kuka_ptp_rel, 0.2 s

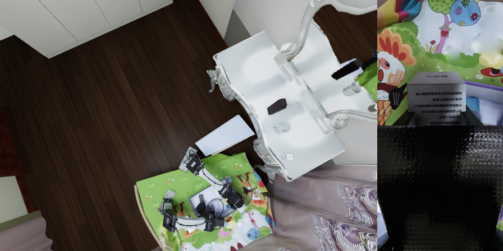R joints 20 98 86 -78 1 33, 288 -93 151, -1 -2 -100, -23 -97 2, 73. L joints -13 96 82 -29 3 6, 464 79 225, 71 -21 -68, -33 -94 -5, 33. Camera 1 203 1585, -8 16 -98, 89 45 0

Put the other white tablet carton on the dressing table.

R: PTP_REL {A1 3.16, A2 3.90, A3 -0.21, A4 3.83, A5 0.15, A6 1.48}
R: GRIP(70.2)
L: PTP_REL {A1 5.73, A2 0.71, A3 0.11, A4 4.93, A5 -0.50, A6 -0.71}
L: GRIP(30.1)
